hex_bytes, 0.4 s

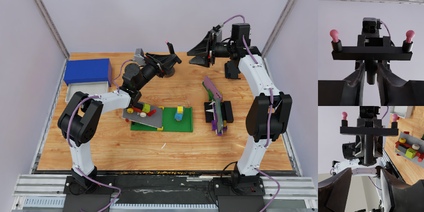R 110 634 615, -95 20 26, 22 97 7, 44. L 45 653 628, 70 -20 69, -22 -97 -5, 16. Camera 958, -2 85 52, 100 2 0

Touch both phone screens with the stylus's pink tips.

7B38068D68137E1805840800800800800800800FFF
